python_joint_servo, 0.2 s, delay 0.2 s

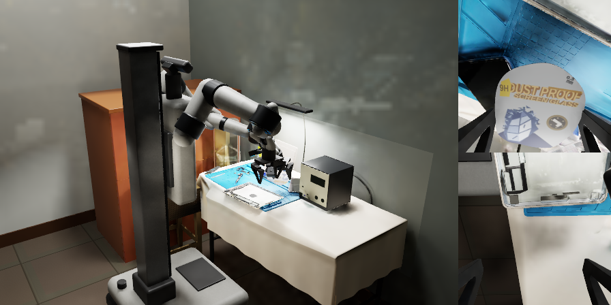R joints -54 73 -74 -141 -7 59 -58, 309 -182 145, 1 -1 -100, 100 0 1, 89. L joints -46 12 -68 -85 -56 6 -69, 487 -75 68, 31 -4 -95, -46 87 -18, 73. Camera -731 -1366 832, 54 77 -34, 81 -58 0
right.servo_j([-0.939, 1.268, -1.293, -2.458, -0.125, 1.026, -1.008])
right.gripper.move(0.089)
left.servo_j([-0.804, 0.207, -1.196, -1.478, -0.976, 0.101, -1.207])
left.gripper.move(0.073)

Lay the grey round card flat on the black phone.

left.servo_j([-0.811, 0.198, -1.186, -1.460, -0.984, 0.085, -1.192])
left.gripper.move(0.071)
